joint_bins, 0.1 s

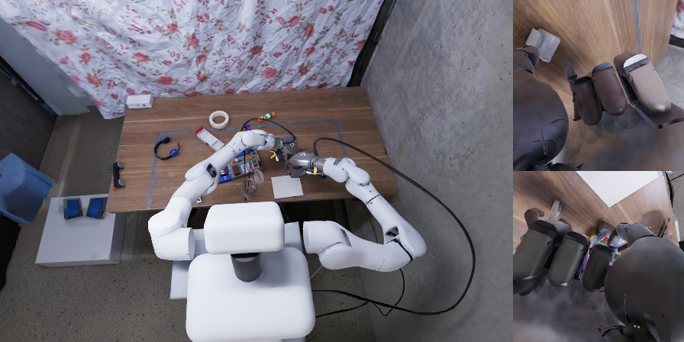R joints -86 -67 14 -123 -14 18 31, 393 -186 159, -9 33 -94, -96 -27 0, 0, tips -37 -152 228, -39 -159 232, -20 -140 138, -1 -142 133, 16 -149 128. L joints 1 -2 63 -49 95 -41 -1, 564 -203 60, 48 12 -87, 34 -94 6, 32, tips -85 141 213, -86 188 218, -43 152 124, -25 150 119, -8 162 112. Camera -192 -21 1305, 47 -1 -88, -6 -100 -1

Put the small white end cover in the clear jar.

128 128 128 128 128 128 128 0 128 128 128 128 128 128 128 128 128 128 128 128 128 128 128 127 128 130 130 130 128 132 83 128 128 128 128 128 128 128 128 128 128 128 128 128 128 128
